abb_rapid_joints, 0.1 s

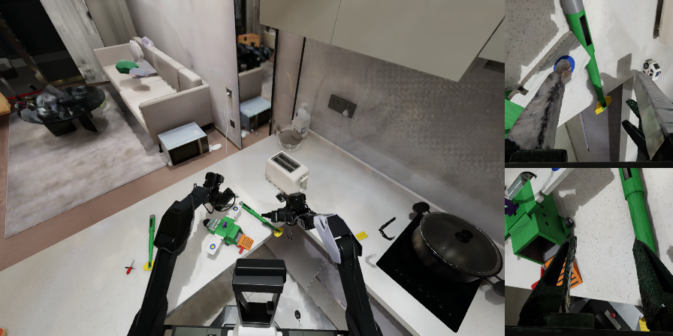R joints 21 134 -86 -14 36 12, 484 -41 103, 33 78 -53, 54 -62 -58, 43. L joints -17 136 -120 32 -15 -56, 531 123 137, 43 -45 -78, 42 -66 62, 56. Camera -50 2 966, 70 3 -72, 4 -100 0
T_ROB_R: MoveAbsJ [21.1,133.8,-86.0,-13.5,35.8,11.8], vmax, fine, tool0;
T_ROB_R: g_MoveTo 43.0;
T_ROB_L: MoveAbsJ [-16.8,135.9,-119.9,31.7,-15.4,-55.7], vmax, fine, tool0;
T_ROB_L: g_MoveTo 56.3;

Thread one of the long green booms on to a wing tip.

T_ROB_R: MoveAbsJ [20.1,148.7,-107.1,-3.6,37.8,-1.9], vmax, fine, tool0;
T_ROB_R: g_MoveTo 43.2;
T_ROB_L: MoveAbsJ [-15.0,132.1,-109.7,23.6,-19.8,-70.2], vmax, fine, tool0;
T_ROB_L: g_MoveTo 55.8;
